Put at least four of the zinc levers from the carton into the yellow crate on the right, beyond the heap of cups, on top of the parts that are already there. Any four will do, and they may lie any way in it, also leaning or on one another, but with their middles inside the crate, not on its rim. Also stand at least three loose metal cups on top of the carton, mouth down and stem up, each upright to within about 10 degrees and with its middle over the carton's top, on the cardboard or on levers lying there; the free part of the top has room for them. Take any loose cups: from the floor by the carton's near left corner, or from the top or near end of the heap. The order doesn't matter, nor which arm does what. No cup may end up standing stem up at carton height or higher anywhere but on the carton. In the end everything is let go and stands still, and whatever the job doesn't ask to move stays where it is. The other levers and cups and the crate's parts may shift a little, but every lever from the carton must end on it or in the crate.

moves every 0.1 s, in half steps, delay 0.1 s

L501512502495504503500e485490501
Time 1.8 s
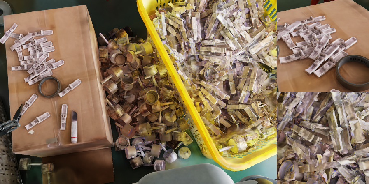C574 R608728351452557567581499559102e653691210 L391731310523529593597501475102e426744178

L504540507482516508500e446466502
L504576507466530515500e404432507
L495600497452536520500e382406514
L480606479446534520500e386394521
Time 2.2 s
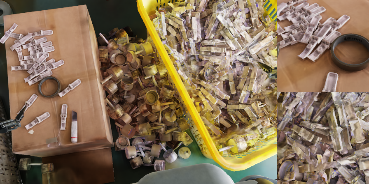C574 R608728351452557567581499559102e653691210 L391741310533546582592504461102e414735179

L470590469453528518500e408402524
L474558471469516511500e445434518
L487528485485506505500e480474508
L497510495
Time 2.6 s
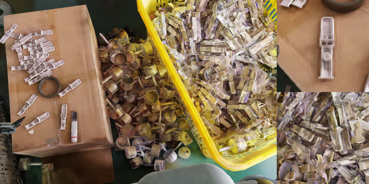C574 R608728351452557567581499559102e653691210 L386754305539570560583501445102e398719182

hold
hold
hold
hold
L502514511500500498460
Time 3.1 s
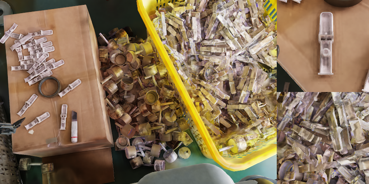C574 R608728351452557567581499559102e653691210 L386755305539571559583501444102e397718183

L506528520500500498460
L507544530500502500460e484478509
L510552537500502500466e478472513
L508562527498502501478
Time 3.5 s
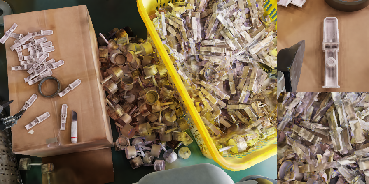C574 R608728351452557567581499559102e653691210 L387761311540570560583501444055e396717185

L509560523498502500489
L506548518
L502542511
L501530504
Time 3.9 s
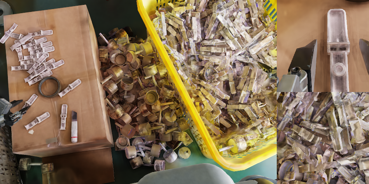C574 R608728351452557567581499559102e653691210 L389772315540571558582501443038e394717188

L500522500
L500508502500500500462
L498504501500500500462e496492499
L498502500500498500475
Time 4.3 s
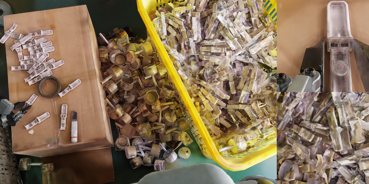C574 R608728351452557567581499559102e653691210 L389775315540571558582500443023e394718189

L499502498500498500480
L502502499500500500480
L500502500500500500480
L502482500
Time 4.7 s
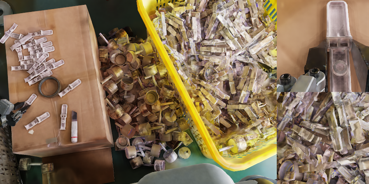C574 R608728351452557567581499559102e653691210 L389775315540571559582500443021e394717189

L502464500
L509434504
L513418505
L519414506
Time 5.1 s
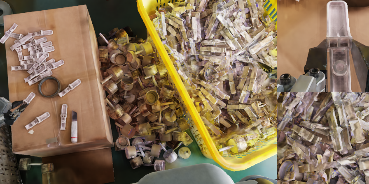C574 R608728351452557567581499559102e653691210 L390767315540571558583500444021e393715188

L521416507
L518440504e485464494
L512458503e487464495
L504486499
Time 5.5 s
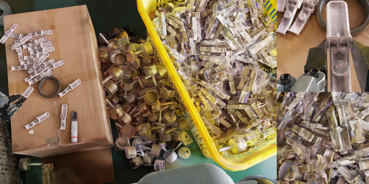C574 R608728351452557567581499559102e653691210 L393753316540570559583500444021e391710188

L502494500
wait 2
L503498503e500500500
L510496509503500497490e501506502
L522496519506500493490e503512507
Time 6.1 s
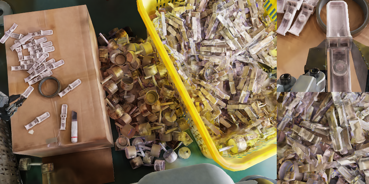C574 R608728351452557567581499559102e653691210 L394752316540570559583500444021e390709188

L534494530509500490490e504520511
L546492539511502488490e504526517
L559488548514502485490e507530522
L571484555514502483490e508534528
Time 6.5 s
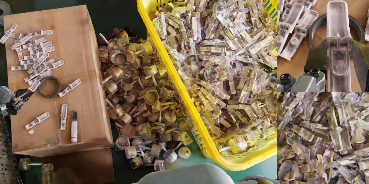C574 R608728351452557567581499559102e653691210 L401751323545563563582497443021e391713191

L584478562515504481490e508538537
L599468570516506477490e508540547
L612460575518506475490e510540554
L626450578518508475490e510538562
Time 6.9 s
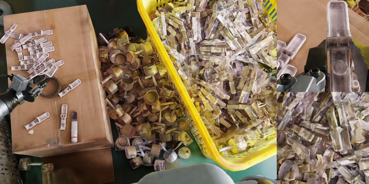C574 R608728351452557567581499559102e653691210 L419746336555548568580490441021e393720199

L638440577516512475490e510536574
L649428573516514475490e512530583
L661420568516514475490e512524589
L673414558514518476490e512516597
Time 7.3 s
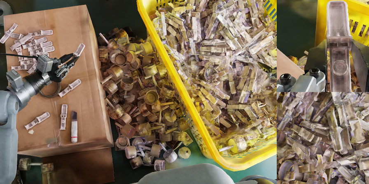C574 R608728351452557567581499559102e653691210 L447735352567529568574483435021e395727214

L680410548511520478490e512506607
L685406534508522481490e513494612
L691410517507524487490e514480616
L692414503504524491490e516466619
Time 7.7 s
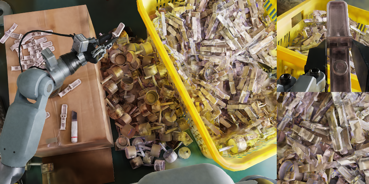C574 R608728351452557567581499559102e653691210 L484717362579513560561476425021e398727235

L689426488503526497490e518454617
L683440472501526502490e519442613
L671456461500522508490e519430605
L657476452499520514490e521418597
